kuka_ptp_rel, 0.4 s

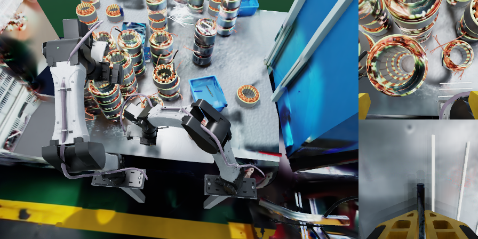R joints 63 118 79 -45 -3 -28, 170 132 23, 0 13 -99, 100 4 0, 3. L joints 12 77 97 -83 6 10, 278 273 318, 47 1 -88, 1 -100 -1, 94. Camera -177 -14 878, 48 2 -88, 8 -100 2

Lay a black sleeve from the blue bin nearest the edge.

R: PTP_REL {A1 0.02, A2 -0.14, A3 -0.15, A4 -0.03, A5 0.02, A6 0.02}
R: GRIP(0.0)
